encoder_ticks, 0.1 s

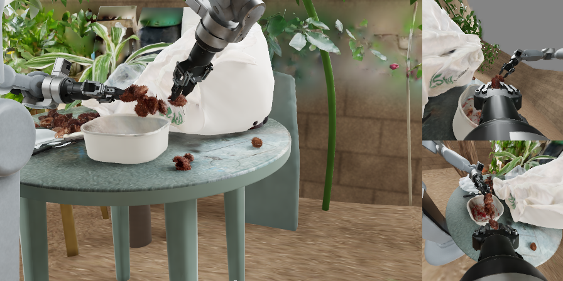R joints -29 -12 -37 115 48 -5 -39, 339 -321 164, 32 55 -77, 90 -43 7, 28. L joints 33 -58 39 -79 -66 2 48, 387 -160 153, -4 -100 1, -88 4 47, 29. Camera -605 -702 359, 91 29 -29, 30 -95 0
1719,1909,1629,3353,2590,1993,1601,28,2421,1384,2492,1152,1296,2066,2591,29

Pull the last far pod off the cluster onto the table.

1700,1913,1599,3316,2595,2032,1618,0,2435,1381,2478,1144,1275,2098,2582,0
